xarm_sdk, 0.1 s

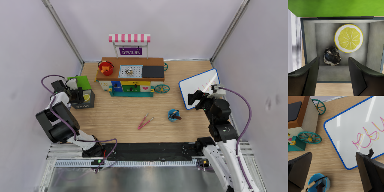R 253 -274 225, 97 7 -24, 0 -96 -27, 87. L 332 483 68, 58 7 -81, 10 -99 -1, 53. Camera -116 13 863, 51 2 -86, -1 -100 -2
right.set_servo_cartesian([253.0, -273.8, 224.6, -132.7, -68.9, -45.2])
right.set_gripper_position(850)
left.set_servo_cartesian([332.1, 482.6, 68.1, -179.3, -35.9, 5.4])
left.set_gripper_position(520)

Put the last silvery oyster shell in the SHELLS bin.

right.set_servo_cartesian([253.0, -273.8, 224.7, -132.6, -68.9, -45.4])
left.set_servo_cartesian([329.1, 480.9, 99.2, -179.5, -35.5, 5.7])
left.set_gripper_position(522)
